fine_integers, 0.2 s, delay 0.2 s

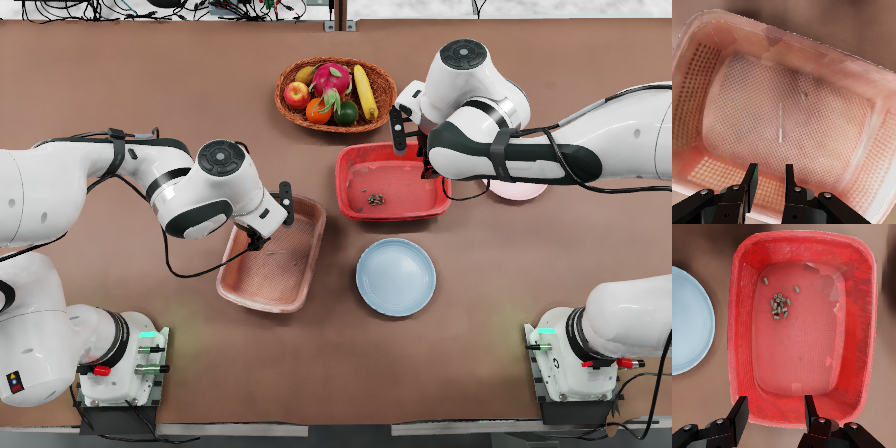R 374 -182 194, 0 0 -100, 100 10 0, 54. L 228 198 132, -2 -1 -100, -100 -8 2, 27. Camera -89 23 1049, 35 0 -94, -1 -100 0
37401,-18188,19380,21048,23242,-9,5351,22836,19838,13244,22920,-21192,-146,2708

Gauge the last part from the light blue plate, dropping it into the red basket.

37408,-18197,19379,21048,23243,-9,5329,24490,21484,18043,23314,-21076,74,2656
